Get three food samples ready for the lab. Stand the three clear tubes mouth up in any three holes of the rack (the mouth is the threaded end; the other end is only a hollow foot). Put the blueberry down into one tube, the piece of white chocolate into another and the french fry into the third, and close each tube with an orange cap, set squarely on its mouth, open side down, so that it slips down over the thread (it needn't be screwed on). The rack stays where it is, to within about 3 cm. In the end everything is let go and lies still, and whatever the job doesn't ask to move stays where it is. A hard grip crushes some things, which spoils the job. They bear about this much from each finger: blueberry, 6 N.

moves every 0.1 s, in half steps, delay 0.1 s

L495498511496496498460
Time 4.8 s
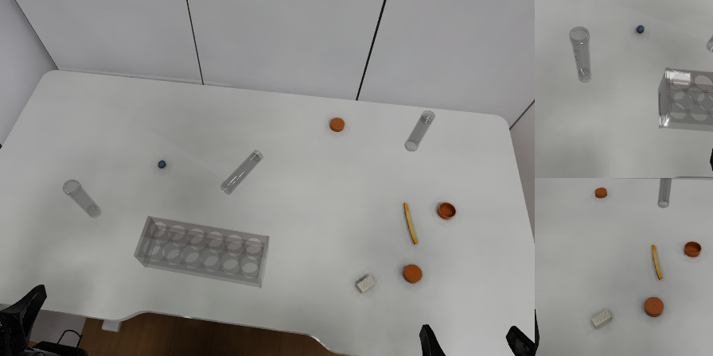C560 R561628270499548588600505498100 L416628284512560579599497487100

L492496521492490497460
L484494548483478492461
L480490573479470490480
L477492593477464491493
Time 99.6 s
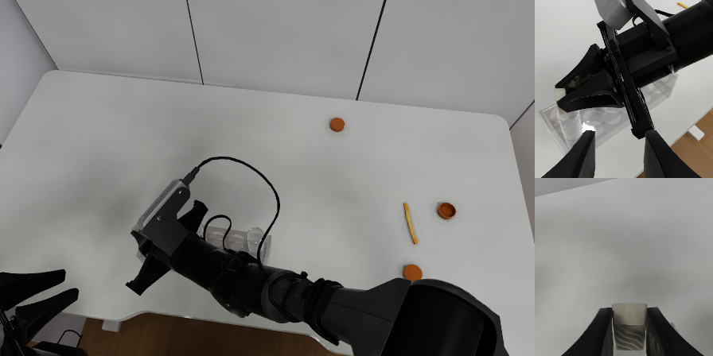C560 R447653314423540550555501584018 L439624283565552556566498425025

R502516498
R504518498
R502524498
R502532498
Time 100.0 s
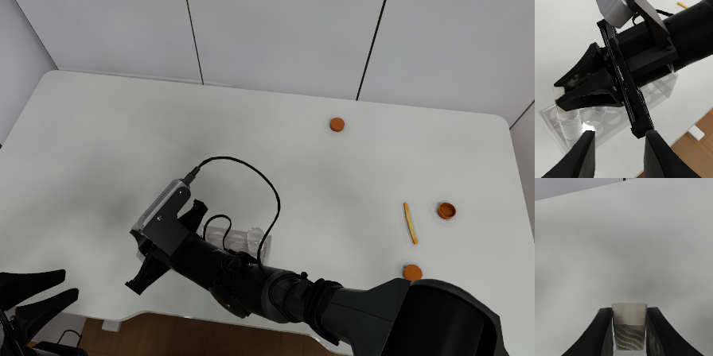C560 R447653314423539550555501583018 L439624283565552556566498425025

R504536498
R505540495497498494500
R505534495497498494500
R504530496497498494500
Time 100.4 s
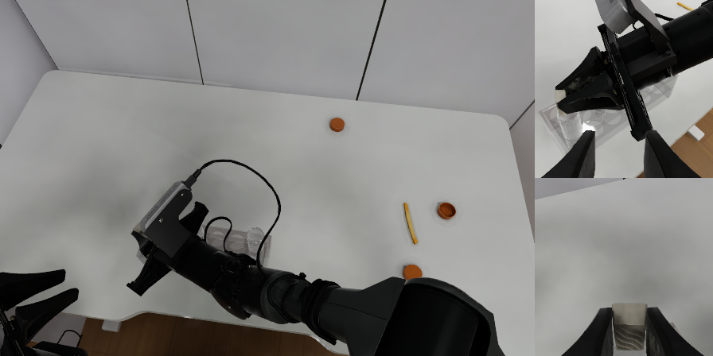C560 R447655314423539550555501584018 L439624283565552556566498425025

R504526498
R504524500
R504524498
R504524500
R504522500
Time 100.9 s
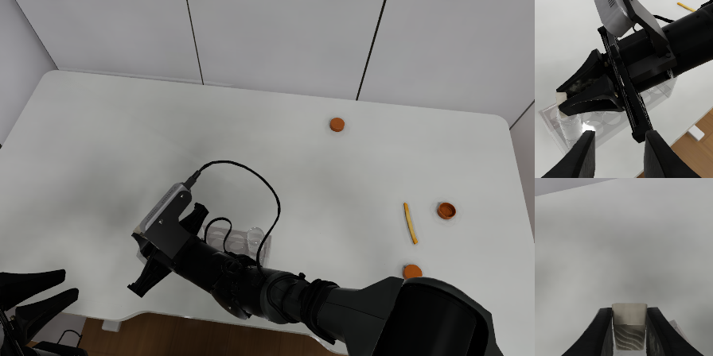C560 R447655314423539550554501584018 L439624283565552556566498425025

R504520500
R504520498
R504518498
R504518498
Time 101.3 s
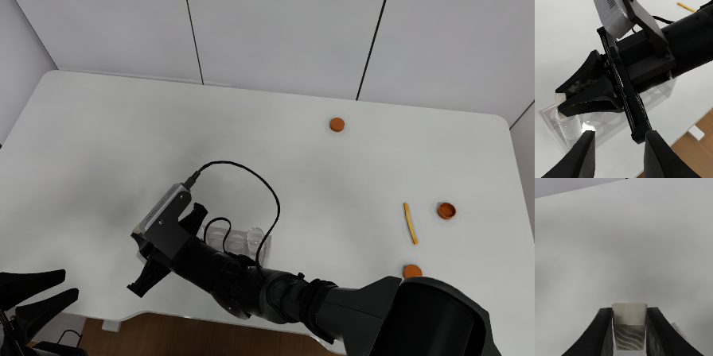C560 R446655314422539550554501584018 L439624283565552556566498425025

R504516498
R504516498
R504514496
R504514498
R504514498
R504512498
R504512498
R502510498
R502504498
R502500498
R502492498
R502486496
R502484496
R502482496
R500484498
R500484498
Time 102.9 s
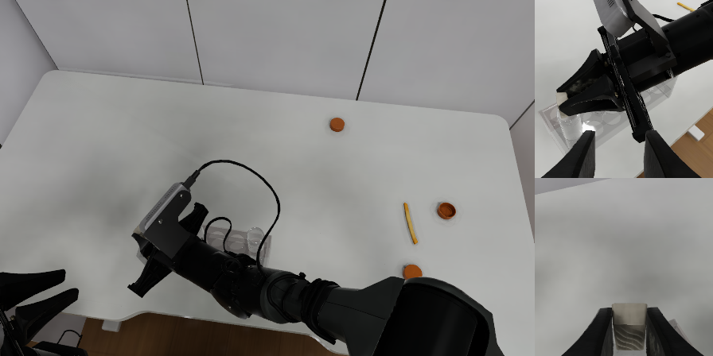C560 R447655314423540549554501584018 L439624283565552556566498425025

R500484498
R500484498
R500484498
R498484498
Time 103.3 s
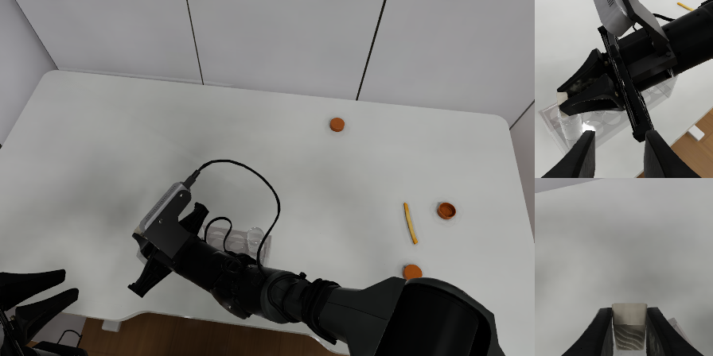C560 R447655313423541549554501584018 L439624283565552556566498425025

R498486498
R496486498
R496488500
R496490500
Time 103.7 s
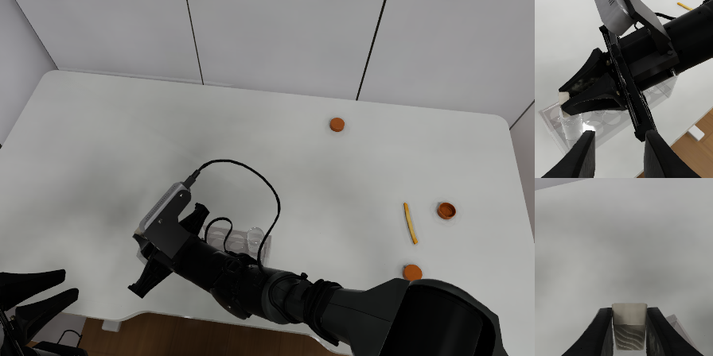C560 R448655313424543549554501584018 L439624283565552556566498425025

R496488502
R493478507505502507500
R493478507505502507500
R495480507505502507500
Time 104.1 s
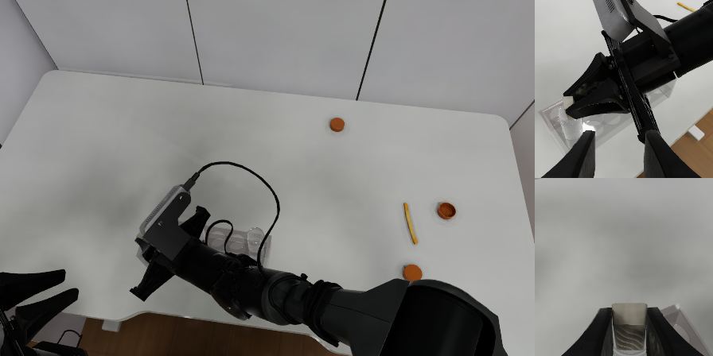C560 R448657312425544548554501584018 L439624283565552556566498425025

R495482507505500505500
R496486504
R498492502
R498492502
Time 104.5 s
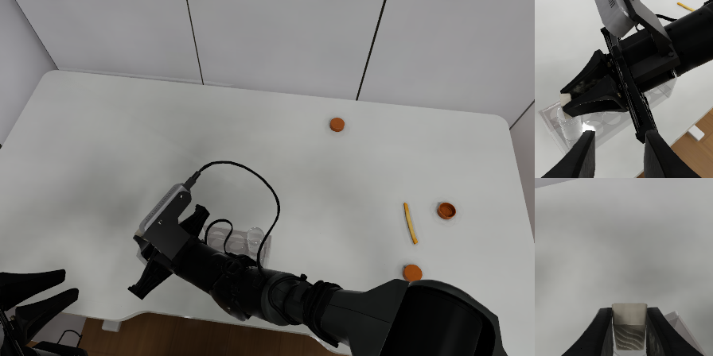C560 R448655313424543549555501584018 L439624283565552556566498425025

R498494502
R498494502
R500496502
hold
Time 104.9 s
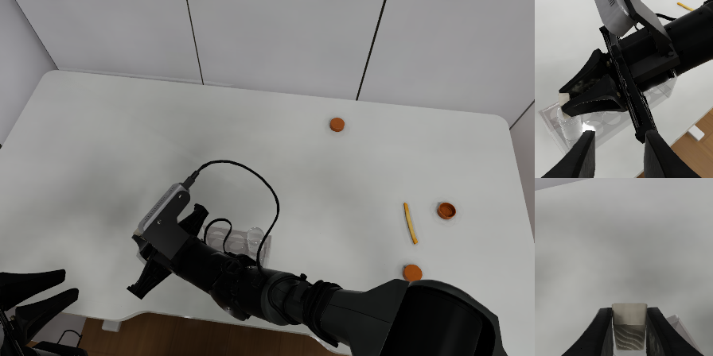C560 R447655313424542549554501584018 L439624283565552556566498425025

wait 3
R500498502
R502498502
R502498502
R502500504502500502500
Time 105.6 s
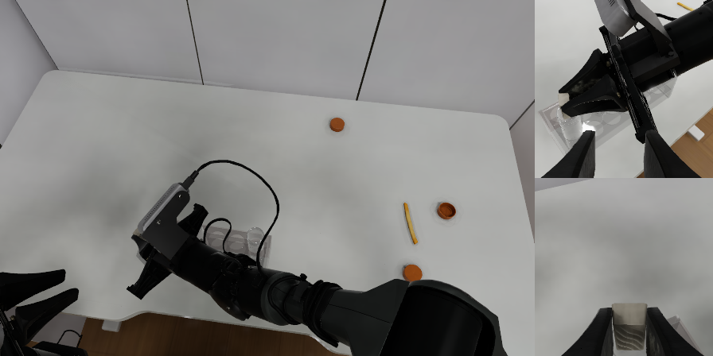C560 R447655313423542549554501584018 L439624283565552556566498425025

R502502504
R502504502
R502512502
R504516500
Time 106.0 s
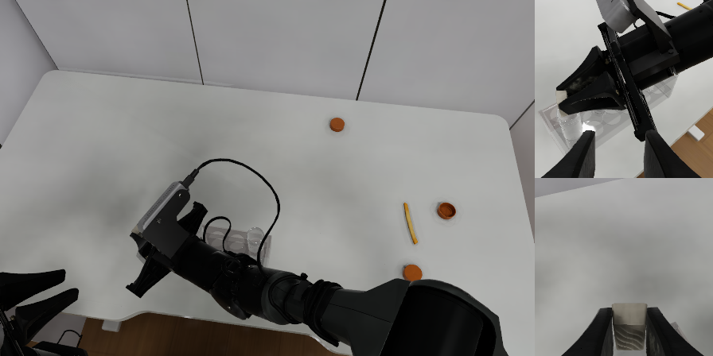C560 R447653313423540549554501584018 L439624283565552556566498425025

R506520497498500496500
R506522497
R506522497
R506522499
R506522497
R506522497
R506522497
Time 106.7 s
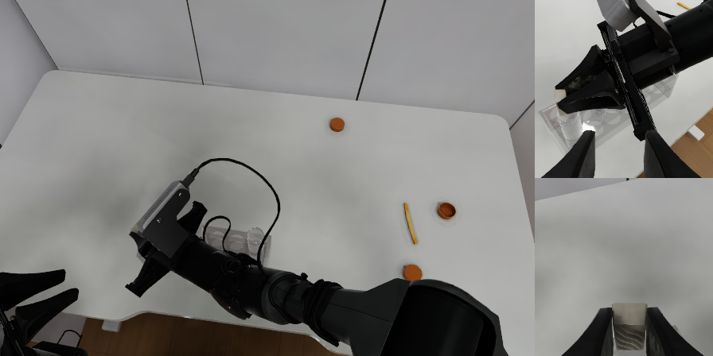C560 R447653313422539549554501584018 L439624283565552556566498425025

R504518498
R502512500
R502506500
hold
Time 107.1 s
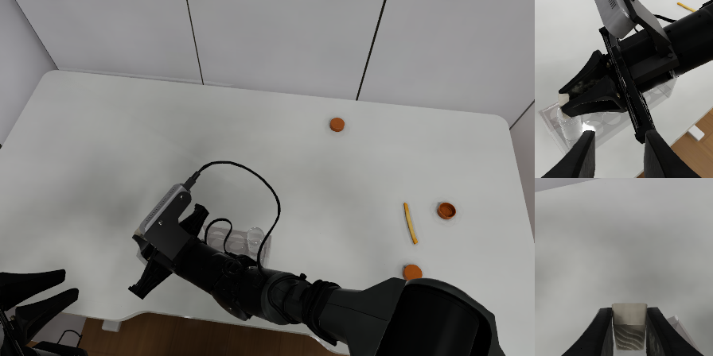C560 R447656313423541549554501584018 L439624283565552556566498425025

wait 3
R498498500
R498498502500500502500
R498502502
R498506502
R498510500
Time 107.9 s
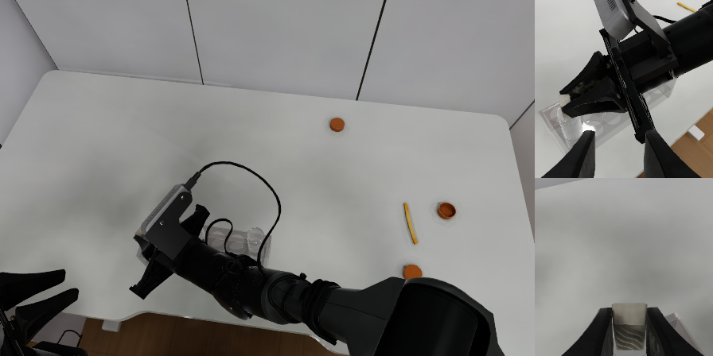C560 R447657313423542549554501584018 L439624283565552556566498425025

R500510500
R500504500
hold
R498494500
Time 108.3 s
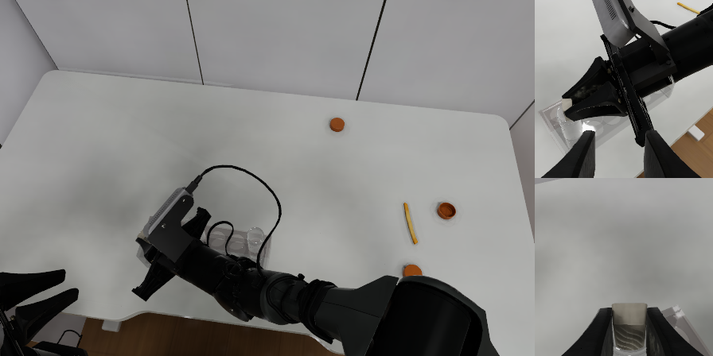C560 R448659313423542549554501584018 L439624283565552556566498425025

R496494500
R496494500
R498496500
hold
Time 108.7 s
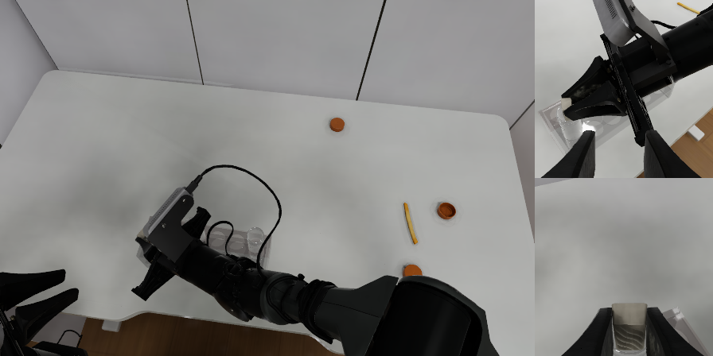C560 R448658313423541549554501584018 L439624283565552556566498425025

hold
hold
hold
R500500500500500498514
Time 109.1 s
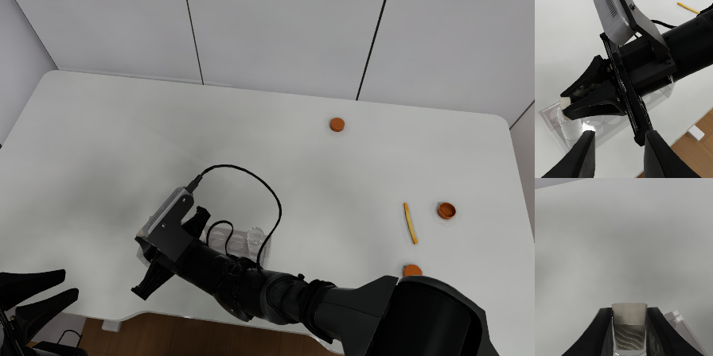C560 R447658313423540549554501584018 L439624283565552556566498425025

R500500500500500498511
R500500500498500498505
hold
hold
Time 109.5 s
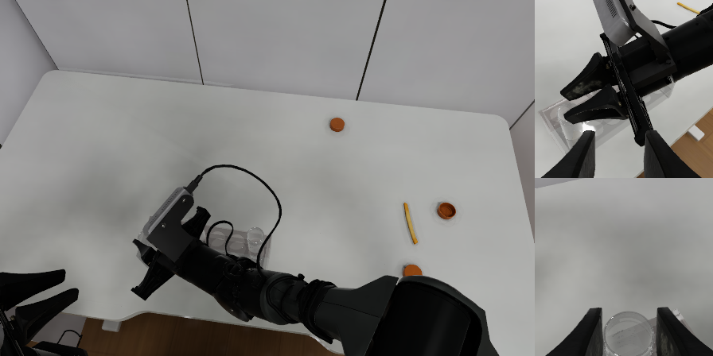C560 R448658313423541549554501584029 L439624283565552556566498425025

hold
R498496502
R498494502
R504486498
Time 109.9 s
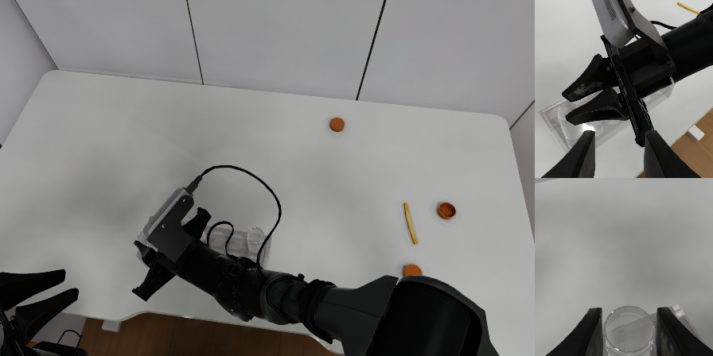C560 R448659313423542549554501584029 L439624283565552556566498425025

R511478495
R537466506502504500500
R560456517502508500500
R595464553502518500500
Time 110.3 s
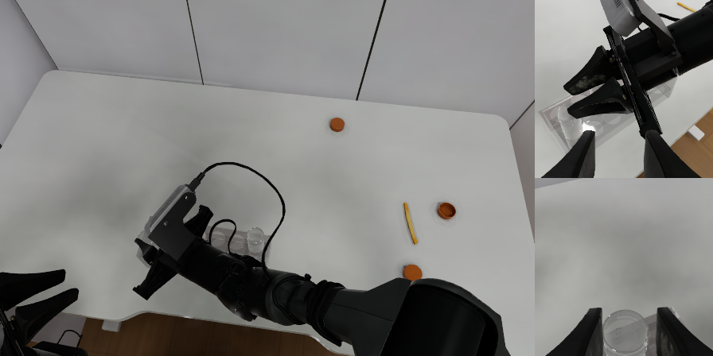C560 R452654314424541550556501583029 L439624283565552556566498425025

R616472581504524498500
R636482593504528496500
R646490593502528496500
R653504583499530494500
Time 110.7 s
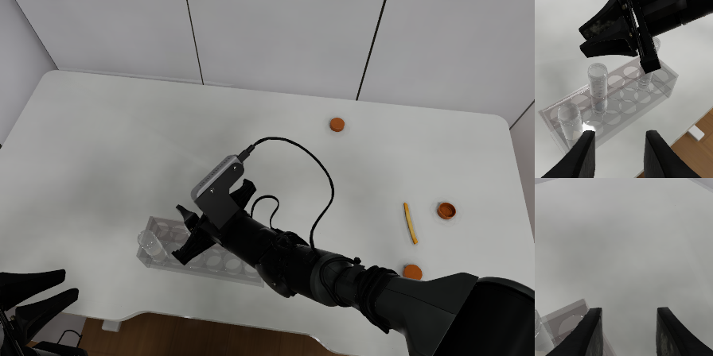C560 R473650329434541562568499573029 L439624283565552556566498425025

R658516572497530492500
R659532554493530489500
R662542543488528487500
R664554525484528488500
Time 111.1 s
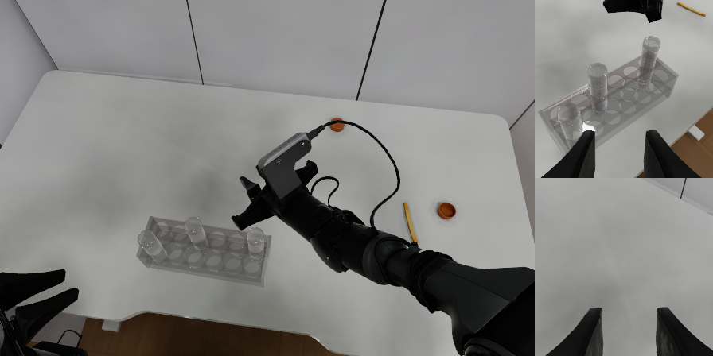C560 R500654341449547572581498559029 L439624283565552556566498425025

R665562513482528488500
R663568495480530488500
R661568483478530488500
R661564469477532491500
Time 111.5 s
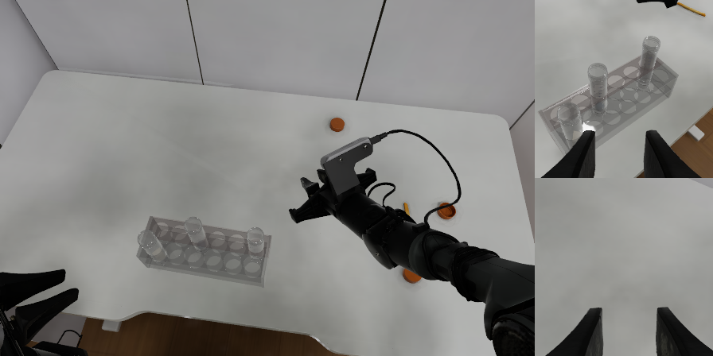C560 R528664342466558574590498544029 L439624283565552556566498425025

R660562457477532493500
R658556441477534495500
R655552431477536497500
R646544420478536499500
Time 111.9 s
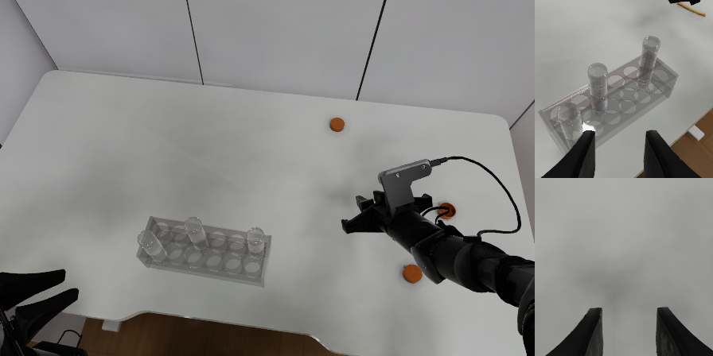C560 R556674335483568571597499524029 L439624283565552556566498425025

R635540414480536498500
R600530424484528500500
R567522438488520499500
R532512462492510501500
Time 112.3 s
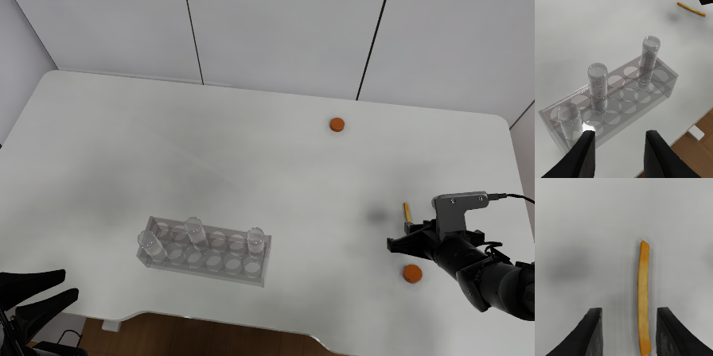C560 R575679323496574567600500505029 L439624283565552556566498425025

R512506478
R501504488
R499502490
R499502490
